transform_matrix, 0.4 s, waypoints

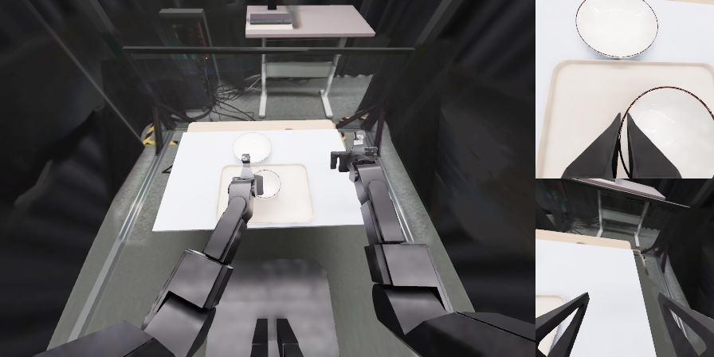R 617 -273 137, 87 -9 -49, -1 -98 17, 99. L 530 83 61, 59 -7 -81, 0 -100 9, 8. Base. Camera 219 27 630, 50 -1 -87, 0 -100 1
right matrix: 0.497 -0.006 0.868 0.617 0.149 -0.985 -0.092 -0.273 0.855 0.175 -0.489 0.137; gripper: 0.099
left matrix: 0.810 -0.003 0.587 0.530 0.048 -0.996 -0.071 0.083 0.585 0.085 -0.807 0.061; gripper: 0.008
base: 0.000 0.000 0.000

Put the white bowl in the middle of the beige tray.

left matrix: 0.826 0.000 0.564 0.526 0.042 -0.997 -0.063 0.085 0.562 0.076 -0.824 0.050; gripper: 0.000
